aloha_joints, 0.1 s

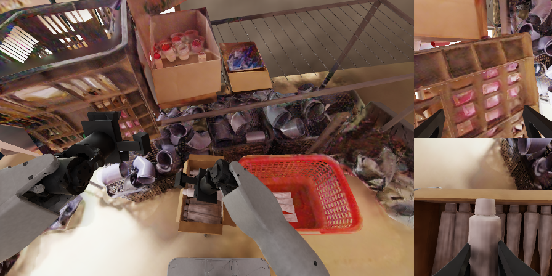R joints 1 -9 36 107 60 -42 84, 371 94 721, 2 43 -90, 100 -5 0, 24. L joints -20 72 -2 -141 -22 47 29, 457 281 986, 82 -7 -56, -57 -4 -82, 78. Torso joints -346. Base. Head 0 58. Camera 163 60 1421, 52 0 -85, 0 -100 0
[-0.346, 1.262, -0.029, -2.467, -0.375, 0.815, 0.511, 0.86, 0.009, -0.151, 0.626, 1.875, 1.056, -0.724, 1.460, 0.26, -0.346, 0.000, 0.000, 0.000, 0.000, 1.020]

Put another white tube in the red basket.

[-0.346, 1.262, -0.029, -2.467, -0.375, 0.815, 0.511, 0.87, 0.010, -0.151, 0.618, 1.877, 1.056, -0.719, 1.467, 0.11, -0.346, 0.000, 0.000, 0.000, 0.000, 1.020]
